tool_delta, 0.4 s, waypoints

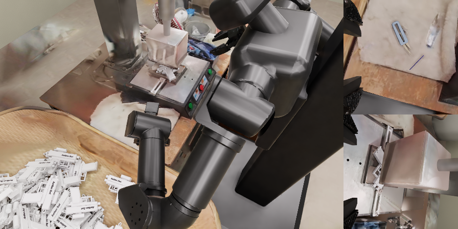R 185 691 912, -78 59 20, 24 0 97, 82. L -75 875 482, 9 94 34, 99 -3 -16, 67. Camera 975, 0 81 59, 100 0 0

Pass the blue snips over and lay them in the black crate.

L521458535477510550482
